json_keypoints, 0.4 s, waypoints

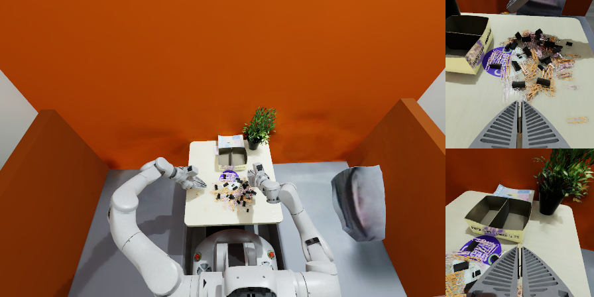R 633 -100 99, 73 18 -66, 24 -97 1, 4. L 575 169 49, 9 -61 -79, -99 -13 -1, 5. Camera -81 60 1238, 62 0 -79, -2 -100 -1
{"right": {"points": [545.7, -120.9, 178.0, 630.2, -88.0, 98.6, 636.1, -111.6, 98.8]}, "left": {"points": [564.5, 242.1, 144.0, 562.8, 167.3, 49.3, 587.3, 170.6, 49.5]}}

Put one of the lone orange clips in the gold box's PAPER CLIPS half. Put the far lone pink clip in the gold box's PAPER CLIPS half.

{"right": {"points": [644.8, 20.9, 187.9, 733.3, 35.5, 107.6, 734.5, 15.5, 107.7]}, "left": {"points": [564.5, 242.1, 143.9, 564.6, 167.5, 49.3, 585.5, 170.4, 49.5]}}
